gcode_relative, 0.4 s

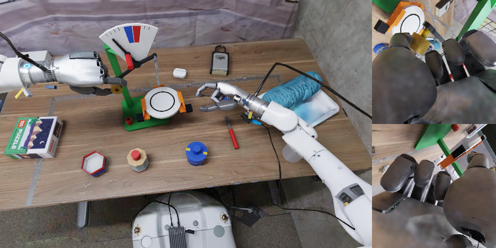R 546 -115 153, -9 90 -42, -99 -10 -1, 46, tips -48 -137 237, -46 -193 238, -14 -136 142, 7 -136 145, 23 -142 130. L 551 151 271, 35 -43 -83, 12 -86 49, 29, tips -36 145 230, -37 187 232, -12 139 144, 10 141 147, 28 145 133. Camera 98 -4 788, 50 -7 -86, -13 -99 0

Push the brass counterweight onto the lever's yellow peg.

T1 G91 G1 X0.0 Y0.0 Z0.0 A0.0 B0.0 C0.0 S47.5
T2 G91 G1 X0.0 Y0.0 Z0.0 A0.0 B0.0 C0.0 S29.6
T2 M100 (thumb) -1.2 -2.8 0.8
T2 M100 (index) -0.5 1.6 0.4
